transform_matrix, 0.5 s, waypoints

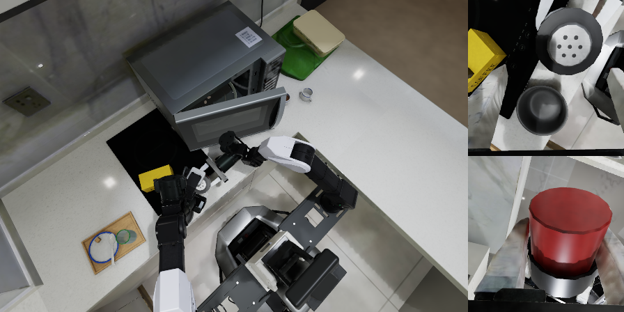R 387 27 111, 3 98 -20, -96 -2 -26, 56. L 363 71 188, 33 -43 -84, -90 -41 -14, 86. Camera 164 69 926, 26 -23 -94, -66 -75 0
right matrix: 0.263 -0.964 0.032 0.387 -0.203 -0.023 0.979 0.027 -0.943 -0.264 -0.202 0.111; gripper: 0.056
left matrix: 0.283 -0.901 0.330 0.363 -0.803 -0.410 -0.431 0.071 0.524 -0.143 -0.840 0.188; gripper: 0.086

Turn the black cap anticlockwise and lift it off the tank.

right matrix: 0.255 -0.967 0.000 0.391 -0.165 -0.044 0.985 0.038 -0.953 -0.252 -0.171 0.114; gripper: 0.016
left matrix: 0.283 -0.900 0.331 0.364 -0.804 -0.411 -0.430 0.071 0.523 -0.145 -0.840 0.188
